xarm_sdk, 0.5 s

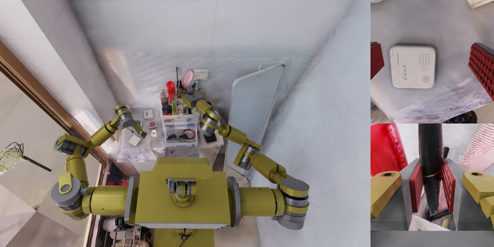R 633 23 326, 79 46 -42, 47 -88 -7, 18. L 468 299 60, 10 -5 -99, -48 -88 0, 78. Camera -125 -7 1242, 50 0 -87, 1 -100 0
right.set_servo_cartesian([632.8, 22.6, 325.6, -169.9, -65.0, 19.0])
right.set_gripper_position(185)
left.set_servo_cartesian([467.8, 299.4, 60.4, -179.8, -6.4, -28.8])
left.set_gripper_position(797)

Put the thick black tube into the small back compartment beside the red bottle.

right.set_servo_cartesian([633.8, 22.8, 320.8, -169.9, -64.6, 18.9])
right.set_gripper_position(124)
left.set_servo_cartesian([466.1, 303.4, 60.2, -179.8, -6.4, -29.3])
left.set_gripper_position(818)
